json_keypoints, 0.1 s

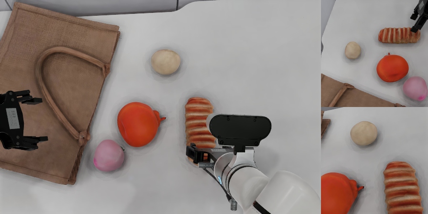R 336 -92 72, 45 11 -89, -6 -99 -16, 59. L 378 215 216, 20 -51 -84, -98 -11 -17, 59. Camera 159 19 932, 30 -2 -95, -7 -100 0
{"right": {"points": [282.7, -105.2, 178.3, 338.9, -52.7, 77.9, 333.8, -130.9, 65.6]}, "left": {"points": [354.6, 276.8, 316.2, 339.5, 211.1, 209.2, 417.4, 219.8, 222.4]}}

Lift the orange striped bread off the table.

{"right": {"points": [282.5, -97.6, 175.9, 335.4, -45.8, 73.5, 328.9, -124.0, 61.4]}, "left": {"points": [354.9, 269.9, 319.2, 336.3, 208.7, 210.2, 414.5, 214.0, 222.7]}}
